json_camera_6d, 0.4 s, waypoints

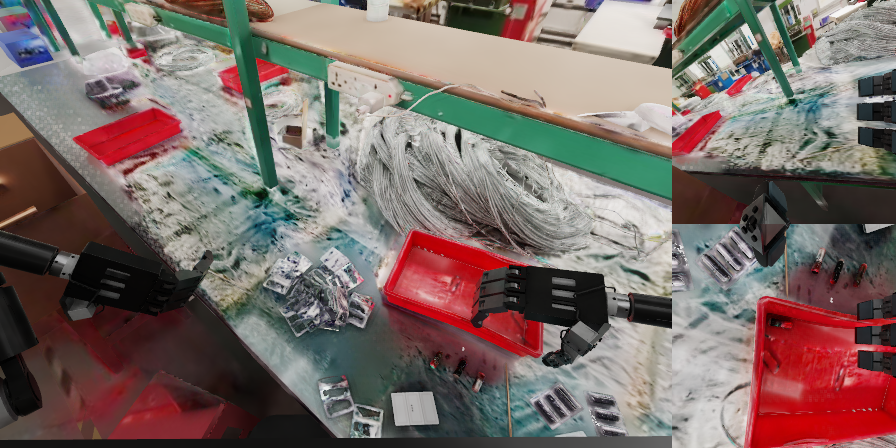R 402 240 673, 27 71 65, 45 50 -73, 114, tips -111 -41 144, -160 -172 129, -134 -193 130, -108 -213 122. L -417 95 707, -30 -39 87, 95 -20 24, 114, tips -111 41 144, -161 174 130, -136 197 129, -109 215 122. Base. Camera 768, -1 -69 -72
{"right": {"position": [0.402, 0.240, 0.673], "rotation": [0.849, -0.494, 0.187, 0.455, 0.504, -0.734], "gripper": 0.114, "thumb": [-0.111, -0.041, 0.144], "index": [-0.160, -0.172, 0.129], "middle": [-0.134, -0.193, 0.130], "ring": [-0.108, -0.213, 0.122]}, "left": {"position": [-0.417, 0.095, 0.707], "rotation": [-0.075, -0.897, -0.435, 0.949, -0.198, 0.244], "gripper": 0.114, "thumb": [-0.111, 0.041, 0.144], "index": [-0.161, 0.174, 0.130], "middle": [-0.136, 0.197, 0.129], "ring": [-0.109, 0.215, 0.122]}, "base": [0.000, 0.000, 0.000]}

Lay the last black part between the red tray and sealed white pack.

{"right": {"position": [0.446, 0.250, 0.663], "rotation": [0.868, -0.470, 0.157, 0.417, 0.521, -0.745], "gripper": 0.114, "thumb": [-0.111, -0.041, 0.144], "index": [-0.160, -0.172, 0.129], "middle": [-0.134, -0.193, 0.130], "ring": [-0.108, -0.212, 0.122]}, "left": {"position": [-0.417, 0.096, 0.707], "rotation": [-0.075, -0.898, -0.434, 0.949, -0.197, 0.244], "gripper": 0.114, "thumb": [-0.112, 0.041, 0.144], "index": [-0.161, 0.174, 0.130], "middle": [-0.135, 0.196, 0.130], "ring": [-0.109, 0.215, 0.122]}, "base": [0.000, 0.000, 0.002]}
